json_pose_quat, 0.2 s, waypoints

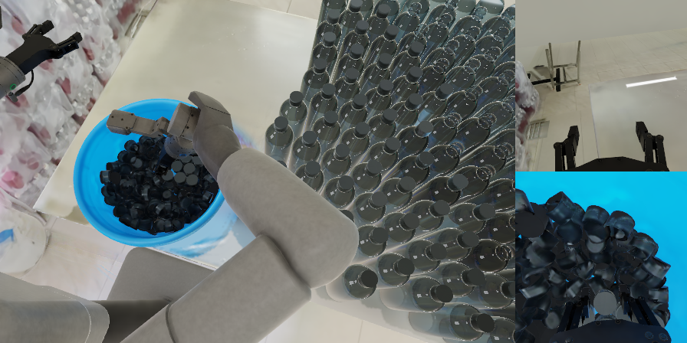R 395 -38 63, -5 50 -87, 100 9 0, 36. L 574 222 231, 97 -15 -21, -15 -99 0, 72. Camera 169 -362 799, 34 12 -93, 29 -96 -1
{"right": {"position": [0.395, -0.038, 0.063], "rotation": [0.193, -0.651, -0.713, -0.173], "gripper": 0.036}, "left": {"position": [0.574, 0.222, 0.231], "rotation": [0.047, 0.777, -0.059, 0.625], "gripper": 0.072}}

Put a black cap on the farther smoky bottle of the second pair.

{"right": {"position": [0.396, -0.041, 0.060], "rotation": [0.189, -0.654, -0.711, -0.177]}}
